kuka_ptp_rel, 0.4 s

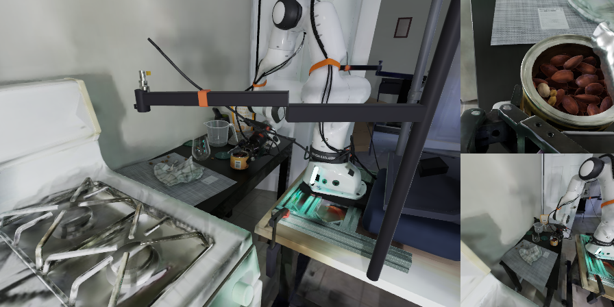R joints -31 27 3 -146 71 121 9, 365 11 36, 21 83 -52, 97 -25 -1, 86. Camera -190 904 539, 51 -75 -41, -83 -56 0

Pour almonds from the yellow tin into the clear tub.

PTP_REL {A1 0.16, A2 -0.04, A3 -0.10, A4 0.10, A5 -0.39, A6 0.01, A7 0.35}
GRIP(70.0)
